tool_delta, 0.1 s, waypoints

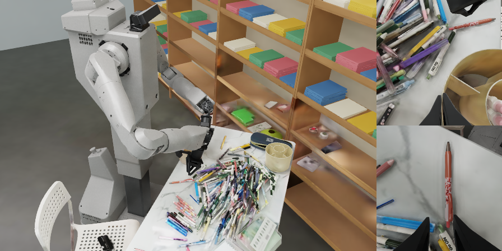R 6 1275 1442, -34 91 -23, -18 18 97, 26. L 81 1231 1618, -12 70 -70, -99 -5 12, 2. Camera 1341, 0 56 83, 100 0 0

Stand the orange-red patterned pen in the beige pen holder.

R482511545500500500499 L500500500501501500498
